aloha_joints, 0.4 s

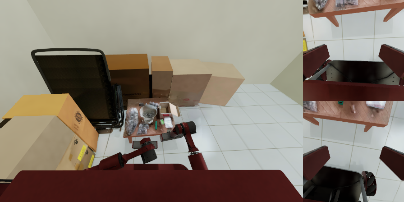R joints 115 -102 -100 -77 -6 89 1, 471 -141 141, 25 6 -97, 20 -98 -1, 92. L joints -96 -106 161 -85 16 101 -69, 403 47 152, 28 6 -96, 1 -100 -6, 92. Torso joints 270. Base. Camera 93 0 949, 71 0 -70, 0 -100 0
[-1.673, -1.858, 2.809, -1.492, 0.284, 1.755, -1.200, 1.00, 2.003, -1.772, -1.742, -1.350, -0.107, 1.553, 0.016, 1.00, 0.270, 0.000, 0.000, 0.000]

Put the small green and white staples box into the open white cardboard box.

[-1.673, -1.858, 2.809, -1.492, 0.284, 1.755, -1.200, 0.99, 2.003, -1.772, -1.742, -1.350, -0.107, 1.553, 0.015, 1.00, 0.270, 0.019, 0.002, 0.000]
